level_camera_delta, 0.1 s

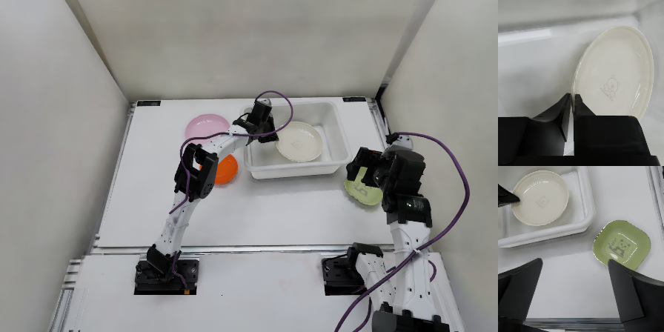R 342 721 429, -2 50 86, 98 18 -8, 87. L 99 896 678, 47 69 56, 86 -49 -12, 6. Camera 967, -1 85 52, 100 1 0

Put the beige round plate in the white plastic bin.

R500500500 L497522502502498504522
